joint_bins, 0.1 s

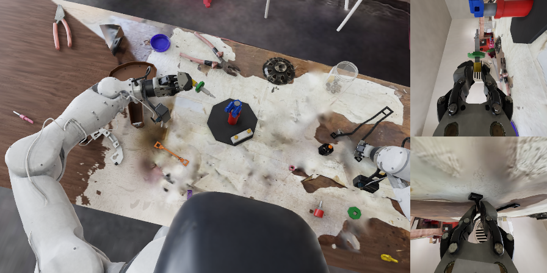R joints 26 -20 -34 -86 -164 -20 -45, 515 -459 16, 43 0 -90, 14 99 6, 8. L joints 4 -41 13 -62 86 27 55, 565 172 151, 35 -94 1, 2 0 -100, 16. Camera 159 27 868, 31 7 -95, 22 -98 0

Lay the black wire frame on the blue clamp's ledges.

133 129 129 126 126 126 121 0 128 128 128 128 128 128 128 0
